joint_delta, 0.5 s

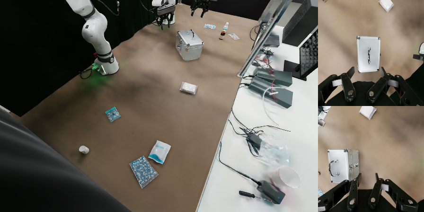R joints 28 -17 22 -139 8 133 87, 310 -142 273, 11 13 -98, -67 -73 -18, 50. L joints -19 19 -25 -89 -3 107 0, 471 72 310, -13 -15 -98, -65 -73 20, 88. Camera 823 -1099 768, -28 49 -82, 86 52 1

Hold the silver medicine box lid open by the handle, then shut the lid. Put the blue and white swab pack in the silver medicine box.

R499499501500498500501499 L501502499496500507499501
